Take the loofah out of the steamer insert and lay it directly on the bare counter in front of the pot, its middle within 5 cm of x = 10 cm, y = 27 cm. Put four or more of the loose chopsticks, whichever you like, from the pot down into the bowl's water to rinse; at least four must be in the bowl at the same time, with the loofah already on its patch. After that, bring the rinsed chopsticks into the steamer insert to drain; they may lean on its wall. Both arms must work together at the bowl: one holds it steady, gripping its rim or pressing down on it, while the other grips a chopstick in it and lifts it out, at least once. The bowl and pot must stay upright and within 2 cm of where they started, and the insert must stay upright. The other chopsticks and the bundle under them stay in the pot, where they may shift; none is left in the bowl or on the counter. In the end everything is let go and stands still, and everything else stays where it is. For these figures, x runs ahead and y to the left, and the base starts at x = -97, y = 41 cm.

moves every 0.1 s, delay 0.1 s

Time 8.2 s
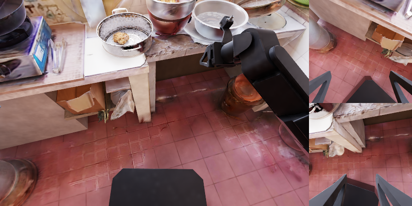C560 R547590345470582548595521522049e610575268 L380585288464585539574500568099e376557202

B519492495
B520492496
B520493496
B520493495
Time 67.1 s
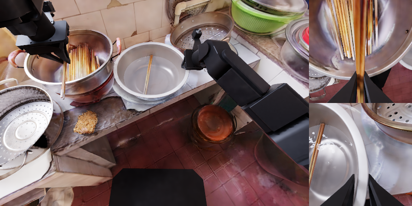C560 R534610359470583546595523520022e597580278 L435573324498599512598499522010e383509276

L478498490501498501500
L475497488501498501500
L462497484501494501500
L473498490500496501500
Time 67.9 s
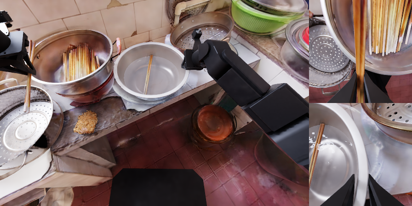C560 R534610359470583546595523520022e597580278 L414574314497599512595500531010e372508255

L477499491501497501500
L473498490501497501500
L462499484500494501500
L472499490500495500500
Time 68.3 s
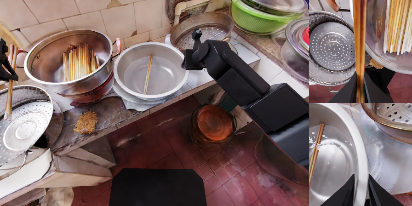C560 R534610359470583546595523520022e597580278 L405574309496599512594500533010e369508244

L474502492501494500500
L470505491501494501500
L461508484500492501500
L470507489499493501500
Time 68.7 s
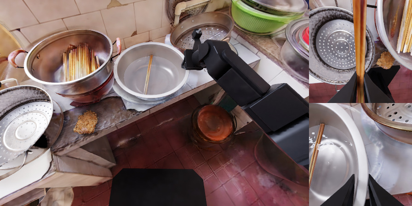C560 R534610359470583546595523520022e597580278 L395575304496599512593499538010e367509234

L474514491498494500500
L473522490498496500500
L467528482497493500500
L474520485497493500500
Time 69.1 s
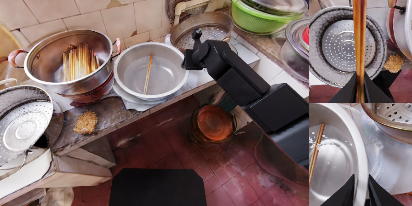C560 R534610359470583546595523520022e597580278 L386580301495599513591499542010e367509227

L483524490496496500500
L487532494497498499500
L484541490495497499500
L487528493496498500500
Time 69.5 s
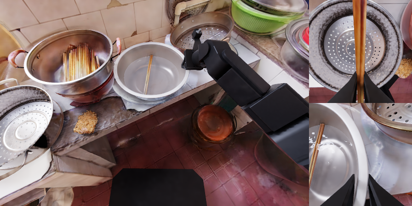C560 R534610359470583546595523520022e597580278 L380589297496599511589498546010e367509225

L491528497496499500500
L495534501
L494543497495498500500
L494529496496498501500
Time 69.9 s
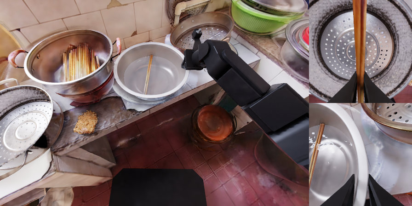C560 R534610359470583546595523520022e597580278 L378601296497599510588498547010e367510230

L493528497497499501500
L494534499497499500500
L494540495495499500500
L494525498497499501500
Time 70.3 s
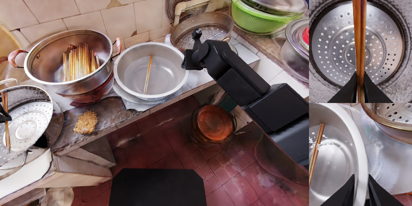C560 R534610359470583546595523520022e597580278 L377612296498600508588498548010e367512237

L493519498498499502500
L495520499
L498524497497500500500
L497519498
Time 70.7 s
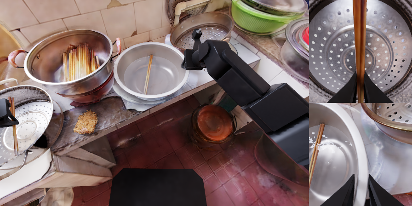C560 R534610359470583546595523520022e597580278 L377619295498600507588498548010e368514242

L495515499e501510508
L496513499e501510506
L497511503
L497508508
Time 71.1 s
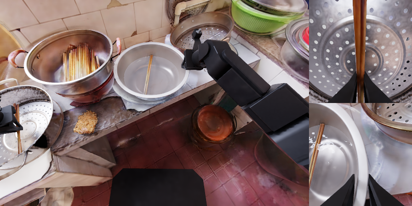C560 R534610359470583546595523520022e597580278 L376625293498600504587500549010e368517244

L498509506
L498510503
L498508503
L498505502
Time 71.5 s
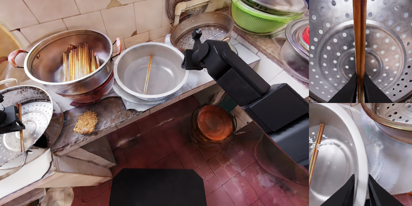C560 R534610359470583546595523520022e597580278 L376627294498600505588500548010e369518246

L499503502
L499503502499500501516
L499503502499500501516
L500503503500500501511
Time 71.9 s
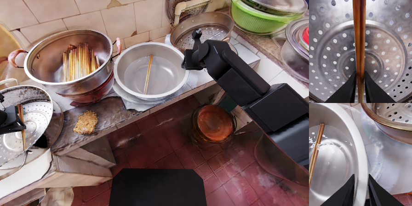C560 R534610359470583546595523520022e597580278 L376628294498600505588500548018e369519246

L499502502
hold
hold
hold
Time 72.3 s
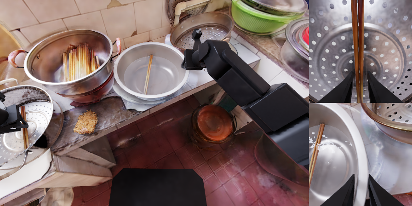C560 R534610359470583546595523520022e597580278 L376628295497600505588500548024e369519247

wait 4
L501488500
L502475501501500501500
L504453507506502501500
L506439507507502501500
